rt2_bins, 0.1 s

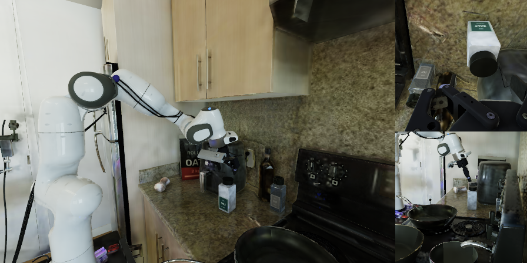R 632 -104 212, 39 5 -92, -15 99 -1, 88. Camera 27 -648 530, 61 78 -14, 79 -62 -2

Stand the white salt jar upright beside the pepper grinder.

0 128 128 128 128 128 128 1
